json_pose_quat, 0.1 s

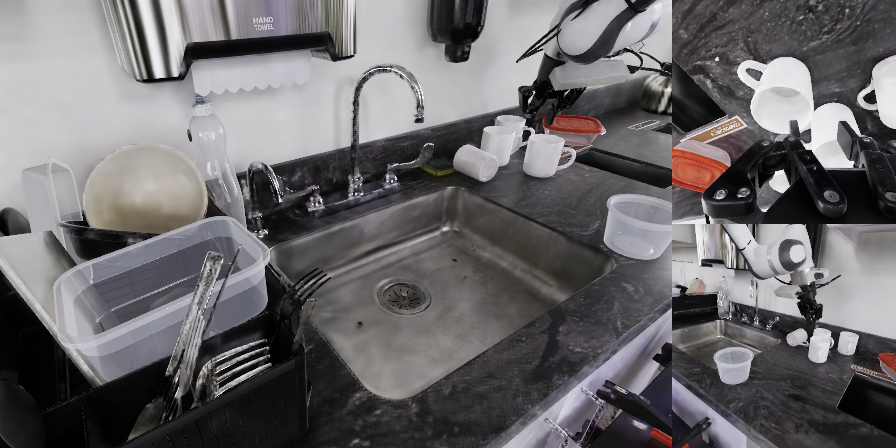R 614 -234 285, 25 -24 -94, 52 85 -8, 43. Camera 110 654 556, 73 -46 -51, -55 -84 -3
{"arm": {"position": [0.614, -0.234, 0.285], "rotation": [0.155, 0.259, 0.950, -0.082], "gripper": 0.043}}

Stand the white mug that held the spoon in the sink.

{"arm": {"position": [0.621, -0.240, 0.256], "rotation": [0.143, 0.265, 0.953, -0.045]}}
